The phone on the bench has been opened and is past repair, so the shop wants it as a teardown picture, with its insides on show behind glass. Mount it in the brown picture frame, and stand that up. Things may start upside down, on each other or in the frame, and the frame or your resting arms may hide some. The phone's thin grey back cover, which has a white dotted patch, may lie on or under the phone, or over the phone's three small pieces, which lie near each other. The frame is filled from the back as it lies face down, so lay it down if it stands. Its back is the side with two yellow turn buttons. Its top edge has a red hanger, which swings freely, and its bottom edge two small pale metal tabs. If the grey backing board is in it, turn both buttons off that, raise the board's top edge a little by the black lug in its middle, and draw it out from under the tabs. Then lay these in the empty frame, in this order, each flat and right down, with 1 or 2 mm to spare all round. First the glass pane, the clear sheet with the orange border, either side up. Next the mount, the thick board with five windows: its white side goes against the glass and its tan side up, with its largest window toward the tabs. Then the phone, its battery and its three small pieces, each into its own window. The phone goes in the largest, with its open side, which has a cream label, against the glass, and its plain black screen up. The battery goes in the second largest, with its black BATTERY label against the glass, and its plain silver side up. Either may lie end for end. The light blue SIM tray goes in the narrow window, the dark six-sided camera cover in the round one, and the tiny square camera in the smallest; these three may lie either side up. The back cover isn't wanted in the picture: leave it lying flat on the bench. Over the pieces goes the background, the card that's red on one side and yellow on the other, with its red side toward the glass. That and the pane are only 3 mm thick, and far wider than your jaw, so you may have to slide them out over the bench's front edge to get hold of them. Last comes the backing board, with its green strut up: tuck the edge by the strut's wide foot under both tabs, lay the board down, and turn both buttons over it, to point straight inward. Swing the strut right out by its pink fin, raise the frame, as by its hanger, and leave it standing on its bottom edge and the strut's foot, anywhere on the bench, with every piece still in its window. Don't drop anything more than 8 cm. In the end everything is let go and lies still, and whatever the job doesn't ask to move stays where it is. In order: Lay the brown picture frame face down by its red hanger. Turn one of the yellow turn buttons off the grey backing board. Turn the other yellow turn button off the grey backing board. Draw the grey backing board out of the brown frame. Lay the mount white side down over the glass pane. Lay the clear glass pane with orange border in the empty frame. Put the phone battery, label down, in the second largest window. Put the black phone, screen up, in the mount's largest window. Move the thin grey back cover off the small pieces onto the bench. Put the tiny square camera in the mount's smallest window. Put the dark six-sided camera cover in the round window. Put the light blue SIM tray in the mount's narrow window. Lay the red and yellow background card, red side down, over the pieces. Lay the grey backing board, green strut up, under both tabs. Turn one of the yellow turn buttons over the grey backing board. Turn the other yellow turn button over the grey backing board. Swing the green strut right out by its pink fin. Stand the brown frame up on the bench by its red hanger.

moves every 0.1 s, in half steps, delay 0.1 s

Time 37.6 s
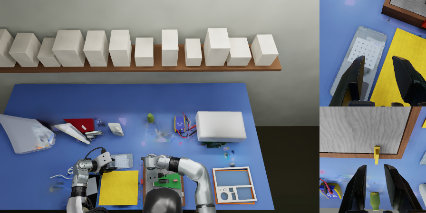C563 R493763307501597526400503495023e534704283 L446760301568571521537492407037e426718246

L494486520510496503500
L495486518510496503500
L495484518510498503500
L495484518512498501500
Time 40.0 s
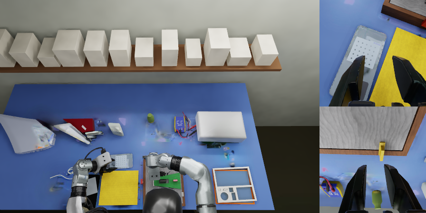C563 R495762309502596526400503495023e536703283 L446760301567571520538491408037e426718246

R504504500 L494482520512498501500
R504504500 L492484519512496503500
R504504498 L494484520512496503500
R504504498 L492484519512496501500
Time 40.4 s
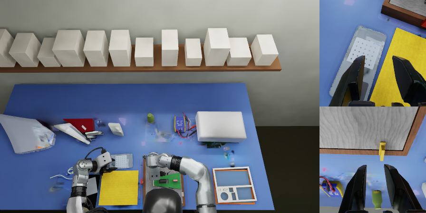C563 R495762309502596526400503495023e536703283 L446760301567571521537491408037e426718246

R502504498 L494482520512498501500
L494482520510496501500
L494484520510496501500
L494484520510496501500
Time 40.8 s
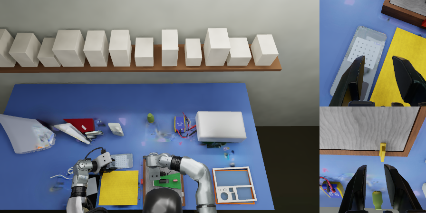C563 R496763309502597526400503495023e536703283 L446760301567571521538492408037e426718246

L492484519512496501500
L494484520512498501500
L494484520512498501500
L494484520510496501500
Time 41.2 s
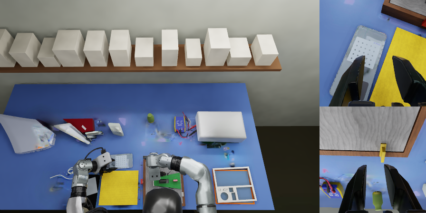C563 R496763309502597526400503495023e536704283 L446760301567571521537492407037e426718246

R492512503 L494484520510496501500
R482526505500502502500 L494484520510496501500
R479534506 L494484520510496501500
R484534505 L495486518510496501500
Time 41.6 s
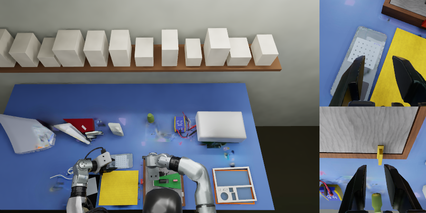C563 R493766309501597525400502496023e534705283 L446760301567571521537492408037e426718246

R492530503 L495486518510498501500
R496530502 L494486520512496501500
R498518500 L494486520512496501500
R496508500 L494486520512496503500
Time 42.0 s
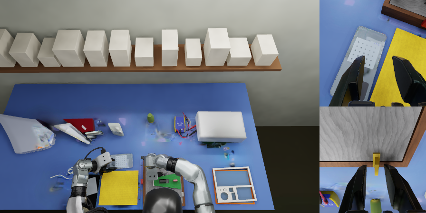C563 R493771310501597526400502497023e532708282 L446760301567571521537491408037e426718246

R498504498500498498494 L494482520512498501500
R498504498500498498494 L494482520510498501500
R498504498500498498488 L494482520510498501500
R500502496500500498490 L494484520510496503500
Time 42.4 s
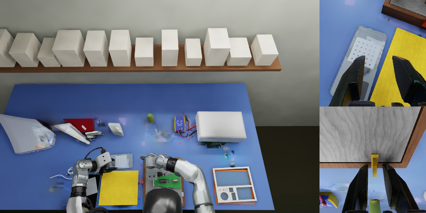C563 R492771310500597526400501496015e531709282 L446759302568571521537492407037e426718246

R500502496500498498491 L495488518510496503500
R498502494500498498494 L495488518510496503500
R498504496498498498495 L495486518510498501500
R498504496498498498495 L495486518510498501500
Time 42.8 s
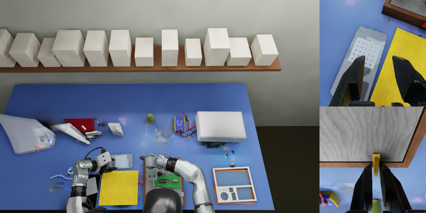C563 R493771310501596527400502497009e531709282 L446759301567571521537492408037e426718246

R498504496498498500495 L493486517510496503500
R498502496500498500504 L495486518512496503500
R498502496 L493486517512496503500
R498502496 L494484520512498501500
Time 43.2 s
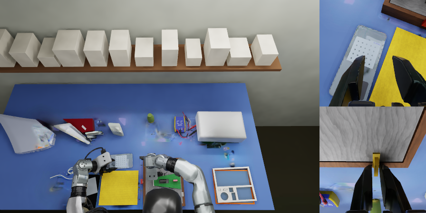C563 R492771310501596527400502496009e531709282 L446760301567571521538491408037e426718246

R498504496 L494482520512498501500
R500504496 L494482522512496501500
R500502496 L494484520510496501500
R498502496 L492486519510496501500
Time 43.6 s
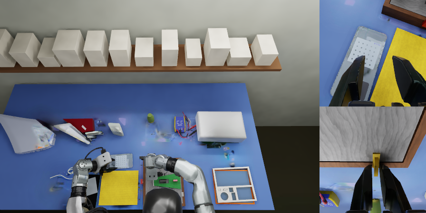C563 R492771310501596527400502496009e531709282 L446760301567571521537492408037e426718246

R500504496 L493486517510496501500
R500504496 L495486518510498501500
R498502496 L495486518510498501500
R498504496 L494486520510496503500
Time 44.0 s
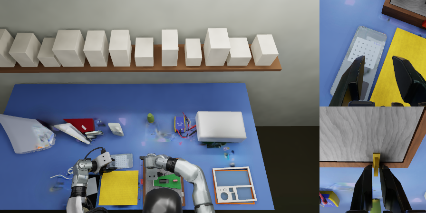C563 R492771310501596527400502496009e531709282 L446759301568571521537492407037e426718246

R500502496 L495486518510496503500
R498502496 L495486518510496503500
R498504496 L495486518512498501500
R500504496 L494484520512498501500
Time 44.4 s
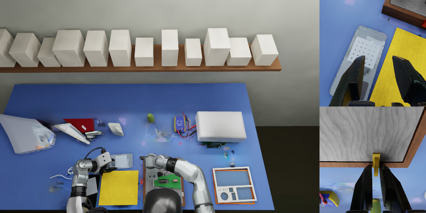C563 R492771310501596527400502496009e531709282 L446760301567571521538491408037e426718246

R498504496493526510500 L494484520512498501500
R496504496488554521500 L494484520510496503500
R494502498484576529500 L495486518510496503500
R494502498481582533500 L494486520510496503500
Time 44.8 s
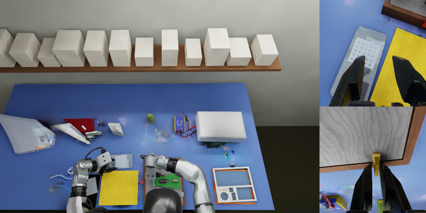C563 R493771310499597523402494520009e533711282 L446760301567571521538491408037e426718246

R492502495480582531500 L494484520512498501500
R490504495478582530500 L492484519512498501500
R490504497476582528500 L492484519512496503500
R488504495476582528500 L495486518510496503500
